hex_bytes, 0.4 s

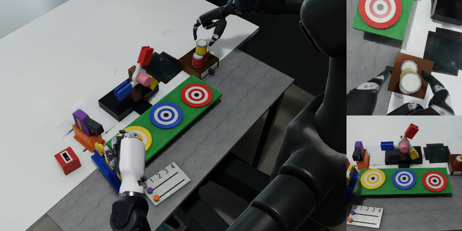R 107 874 1036, -21 93 -29, -87 -4 48, 49, tips 12 90 171, 12 155 187, -2 93 119, -22 96 123, -41 100 123. L -151 813 557, -57 48 67, 52 -41 75, 52, tips 31 96 166, 32 169 174, 30 105 106, 50 108 102, 68 113 99. Camera 1036, 0 78 62, 100 0 0

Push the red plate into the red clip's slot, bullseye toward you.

9FC7948BE81F59F544E717FC8907CD80D7067D780080080080080080080080080080080080080080080069B800800800800800800800800800800800800800800800
